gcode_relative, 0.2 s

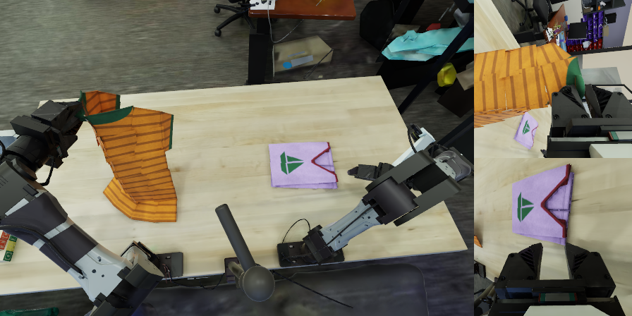R 213 -420 90, 50 55 -67, 1 -77 -64, 39. L 274 305 419, 93 -27 -26, 18 -29 94, 12. Camera -112 -20 851, 48 -3 -87, -8 -100 -1

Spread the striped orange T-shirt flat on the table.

T1 G91 G1 X0.0 Y0.0 Z0.0 A0.0 B0.0 C0.0 S39.5
T2 G91 G1 X0.1 Y0.4 Z-0.5 A0.1 B-0.1 C0.0 S0.0
